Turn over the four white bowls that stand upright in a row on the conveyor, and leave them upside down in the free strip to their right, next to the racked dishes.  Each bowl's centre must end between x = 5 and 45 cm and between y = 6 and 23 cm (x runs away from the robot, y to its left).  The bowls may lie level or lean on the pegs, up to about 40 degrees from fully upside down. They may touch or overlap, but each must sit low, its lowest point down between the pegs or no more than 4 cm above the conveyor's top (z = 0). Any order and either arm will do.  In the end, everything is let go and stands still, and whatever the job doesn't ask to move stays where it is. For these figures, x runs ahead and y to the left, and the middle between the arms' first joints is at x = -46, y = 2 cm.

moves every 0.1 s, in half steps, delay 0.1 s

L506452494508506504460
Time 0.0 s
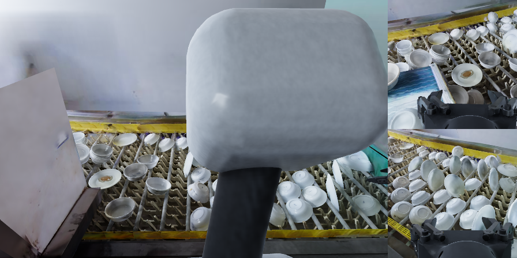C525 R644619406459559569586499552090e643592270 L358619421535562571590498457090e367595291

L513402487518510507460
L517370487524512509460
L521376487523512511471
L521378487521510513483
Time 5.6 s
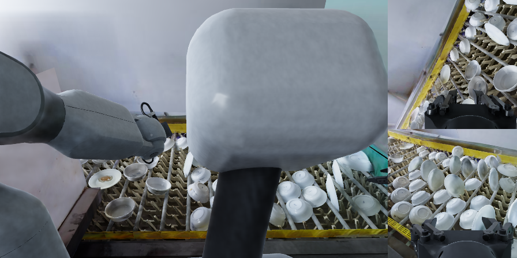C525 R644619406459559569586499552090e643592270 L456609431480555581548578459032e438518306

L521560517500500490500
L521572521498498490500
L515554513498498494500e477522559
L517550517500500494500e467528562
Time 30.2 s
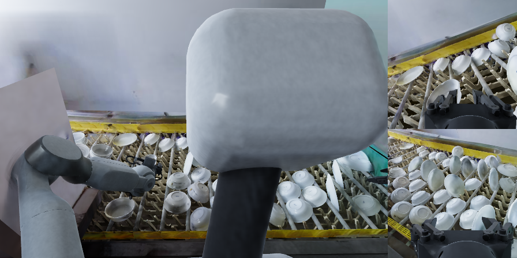C525 R644619406459559569586499552090e643592270 L453661490502536593595529487031e411578363

L485502531496500496500
L491504522496502496500
L495502518
L493502516496500498500
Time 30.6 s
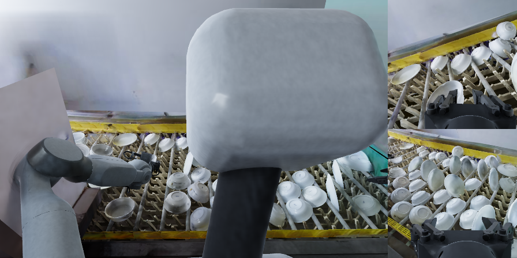C525 R644619406459559569586499552090e643592270 L450662496505539592595525484031e412580364

L497504514
L495500516498502498500
L497504514496502498500
L494502510
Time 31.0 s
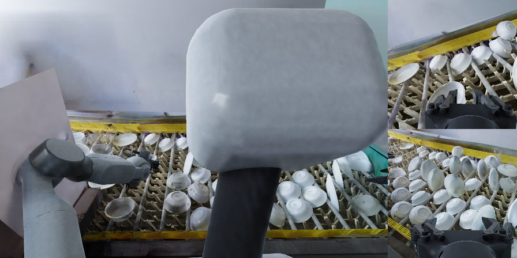C525 R644619406459559569586499552090e643592270 L449662499506541591596523483031e412581365

L500500504
hold
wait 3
L505520518
L506536536498500498500
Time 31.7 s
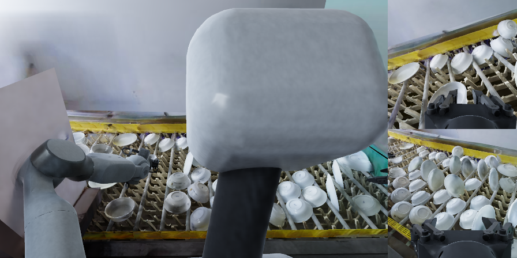C525 R644619406459559569586499552090e643592270 L450663500506542591596523482031e413583365

L502542544498500498492
L494534546500498498492
L494526540500498500494
L498520534
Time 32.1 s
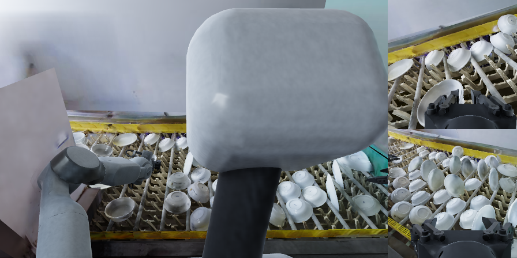C525 R644619406459559569586499552090e643592270 L451671508507543590596522482025e419590370

L497508520502500500476
L496502508502500500476
L496500502500500500486
L498500500500500500492
